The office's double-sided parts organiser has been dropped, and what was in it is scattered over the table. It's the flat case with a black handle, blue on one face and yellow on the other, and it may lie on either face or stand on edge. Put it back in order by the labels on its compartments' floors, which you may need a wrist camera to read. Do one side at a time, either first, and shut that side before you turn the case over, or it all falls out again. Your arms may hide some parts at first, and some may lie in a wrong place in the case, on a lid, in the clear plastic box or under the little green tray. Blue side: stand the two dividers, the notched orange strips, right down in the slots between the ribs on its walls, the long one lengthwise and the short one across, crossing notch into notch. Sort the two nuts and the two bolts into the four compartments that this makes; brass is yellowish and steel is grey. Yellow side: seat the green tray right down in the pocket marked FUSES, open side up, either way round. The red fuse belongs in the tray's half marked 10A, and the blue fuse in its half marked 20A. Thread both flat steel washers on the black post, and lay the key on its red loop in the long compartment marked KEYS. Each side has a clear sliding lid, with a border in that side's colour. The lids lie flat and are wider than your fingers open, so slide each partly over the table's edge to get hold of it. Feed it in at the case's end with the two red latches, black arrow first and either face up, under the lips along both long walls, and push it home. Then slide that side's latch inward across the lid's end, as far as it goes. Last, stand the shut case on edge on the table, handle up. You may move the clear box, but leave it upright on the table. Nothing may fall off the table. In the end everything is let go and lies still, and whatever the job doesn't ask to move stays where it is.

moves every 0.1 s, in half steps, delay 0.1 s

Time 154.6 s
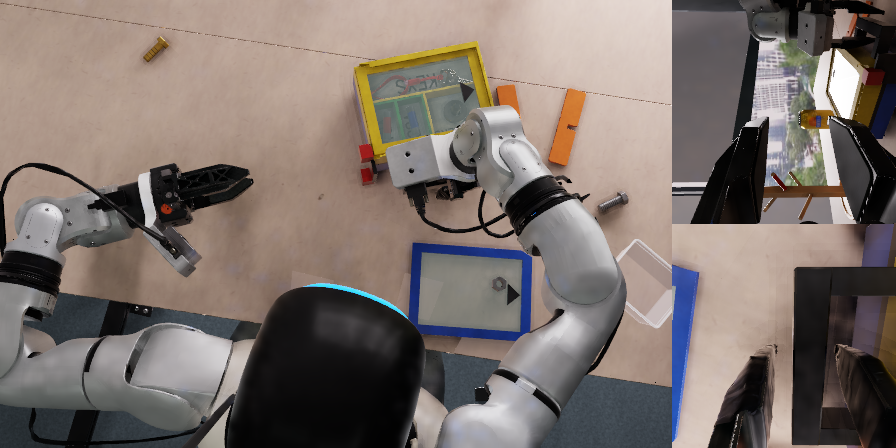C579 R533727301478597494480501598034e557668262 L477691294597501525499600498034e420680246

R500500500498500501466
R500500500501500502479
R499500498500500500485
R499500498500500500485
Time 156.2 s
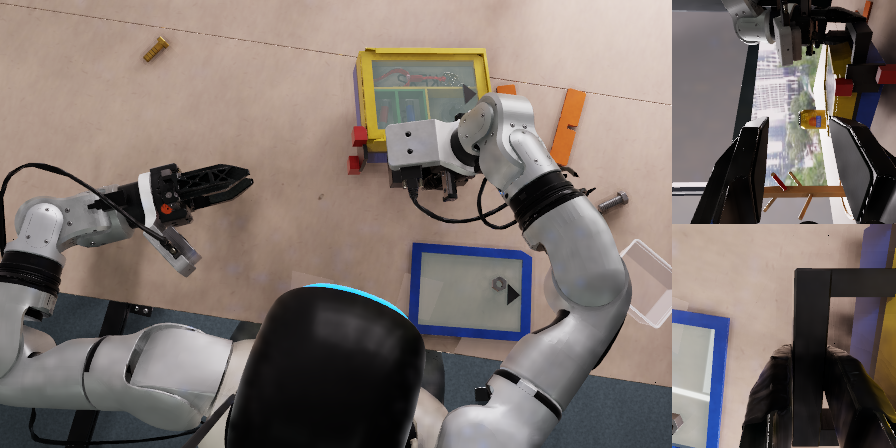C579 R527718299462592489496511599016e558666262 L477691294597501525499600498034e420680246

R442426524495528537490
R444428521492528536490
R445430519490526536490
R448430516488526535490
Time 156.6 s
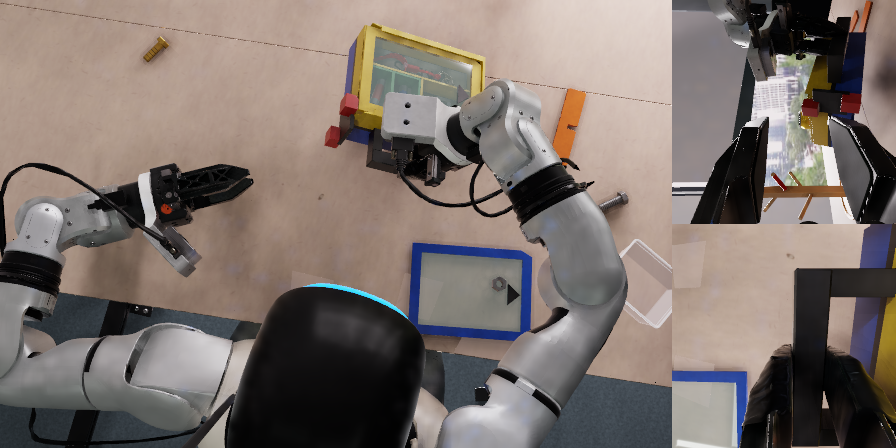C579 R519710301444582490512521597016e556665263 L477691294597501525499600498034e420680246

R448430516486524536490
R450432513483524534490
R451432511483522534490
R454436508481522533490
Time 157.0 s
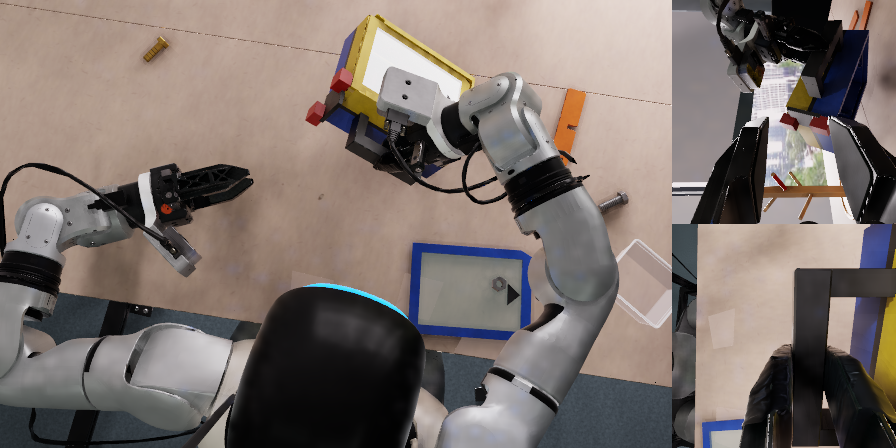C579 R512703302429570490523537590016e555665264 L477691294597501525499600498034e420680246

R456438507481520533490
R457442505476518532490
R459446504476518530490
R463452501471516530490
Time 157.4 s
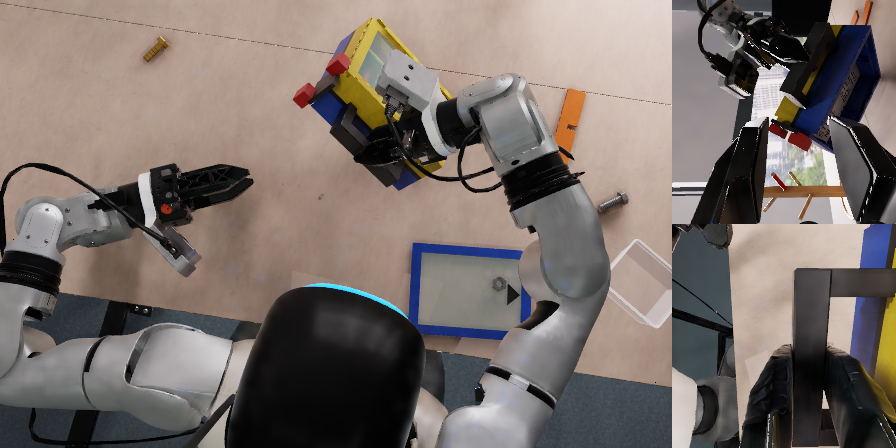C579 R506697302418556491529555579016e553665265 L477691294597501525499600498034e420680246

R463456496469514530490
R465462494466514531490
R468468491463514530490
R470474492463514530490
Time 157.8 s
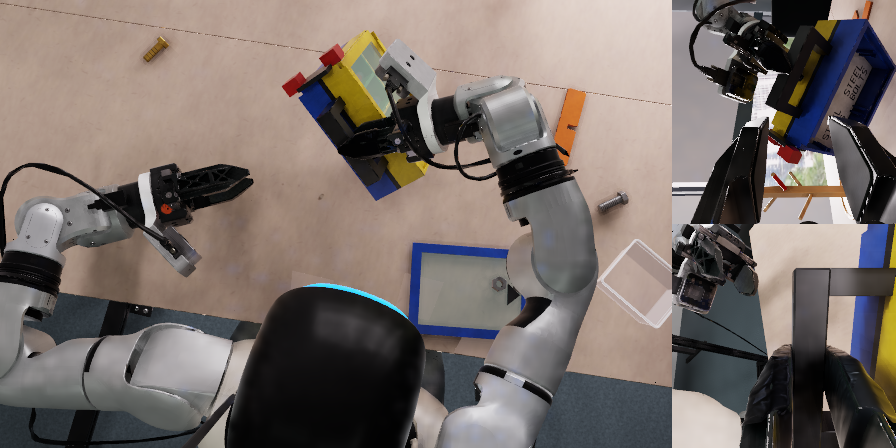C579 R502692302410543492528572564016e550666266 L477691294597501525499600498034e420680246

R472478492461514529490
R472482490461512529490
R473484487458512527490
R476488489458512527490
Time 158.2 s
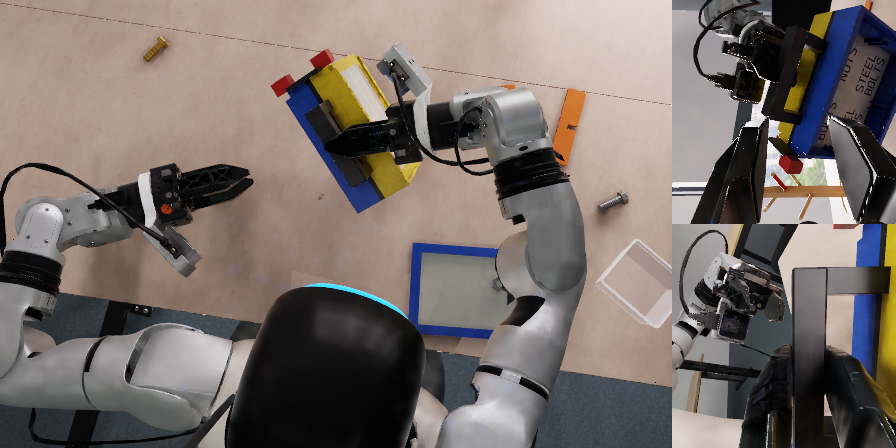C579 R498690302404527494522587545016e549668267 L477691294597501525499600498034e420680246

R476488489458510525490
R476488490459510525490
R479488492460510527490
R479484494461512529490
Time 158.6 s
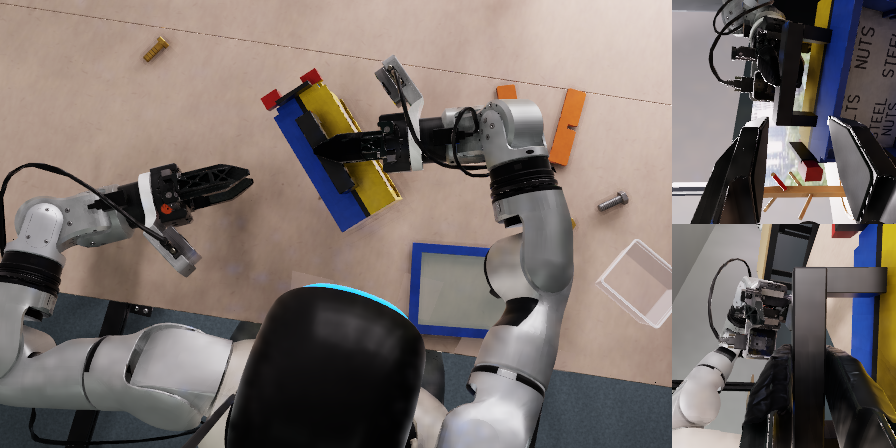C579 R495691300401515497514597519016e548673266 L477691294597501525499600498034e420680246

R477478494463510528490
R482472497478506523490
R487468498493500517490
R492478500502498512490
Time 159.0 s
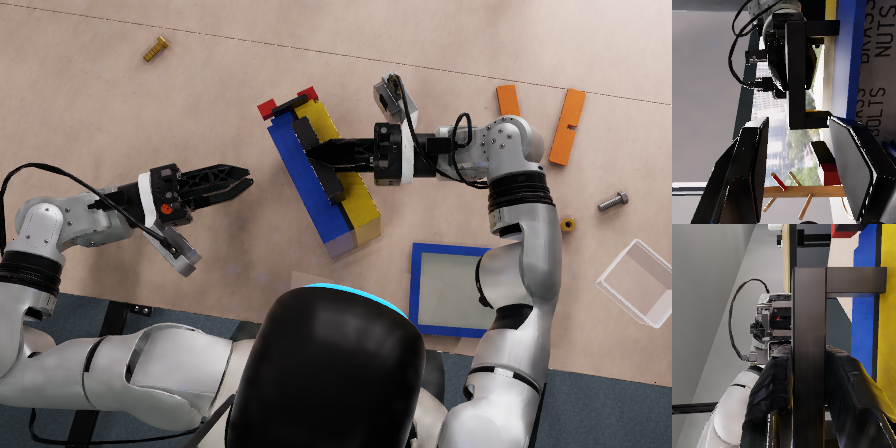C579 R493692300400506502506600498016e547679265 L477691294597501525499600498034e420680246

R494486500503498511490
R492492500503498510490
R492496500504498507490
R492500500504498505490
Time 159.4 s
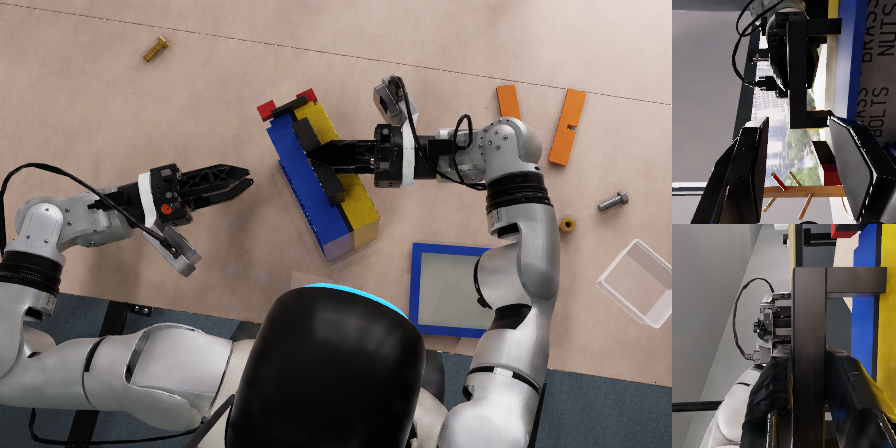C579 R493692299400502502502600497016e547679265 L477691294597501525499600498034e420680246

R493504498
R491504498
R491502498
R491502498
